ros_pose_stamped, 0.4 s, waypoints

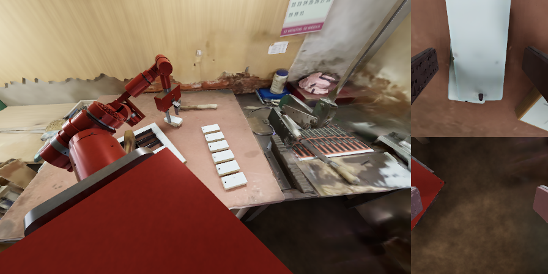R 369 -404 144, 22 4 -97, 61 -79 10, 94. L 396 621 56, 0 1 -100, -92 -38 0, 73. Base. Head 46 47. Camera 95 42 559, 48 48 -74, 71 -70 1
right_pose: {position: {x: 0.3688, y: -0.4036, z: 0.1437}, orientation: {x: 0.938, y: 0.327, z: 0.112, w: 0.016}}
right_gripper: {position: 0.0939}
left_pose: {position: {x: 0.3963, y: 0.6206, z: 0.0563}, orientation: {x: -0.831, y: 0.556, z: 0.004, w: 0.002}}
left_gripper: {position: 0.0731}
base: {forward: 0.0000, left: 0.0000, turn_left: 0.000}
head: {pan: 0.798, tilt: 0.820}

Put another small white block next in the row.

right_pose: {position: {x: 0.3692, y: -0.4035, z: 0.1446}, orientation: {x: 0.939, y: 0.326, z: 0.111, w: 0.016}}
left_pose: {position: {x: 0.3963, y: 0.6206, z: 0.0363}, orientation: {x: -0.831, y: 0.556, z: 0.004, w: 0.002}}
left_gripper: {position: 0.0336}
head: {pan: 0.796, tilt: 0.817}
